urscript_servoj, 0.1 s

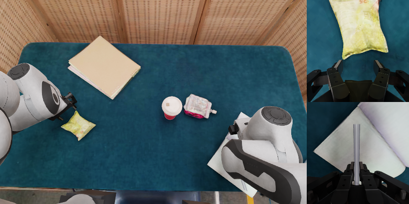R joints 9 -11 -27 -170 -23 144 -56, 250 -336 67, -25 -7 -97, 25 -97 1, 9. L joints 2 13 16 -150 -16 158 118, 391 391 27, -4 -5 -100, -76 65 0, 60. Camera 143 -20 861, 37 4 -93, 10 -99 0
servoj([0.1560, -0.2000, -0.4760, -2.9585, -0.4088, 2.5193, -0.9748]) # right
rq_move(228) # right
servoj([0.0285, 0.2351, 0.2816, -2.6116, -0.2815, 2.7658, 2.0616]) # left
rq_move(74) # left

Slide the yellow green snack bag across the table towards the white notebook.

servoj([0.1295, -0.1043, -0.5336, -2.9357, -0.3963, 2.6154, -1.0525]) # right
rq_move(255) # right
servoj([0.0126, 0.1937, 0.2637, -2.6869, -0.2890, 2.7724, 2.0420]) # left
rq_move(75) # left
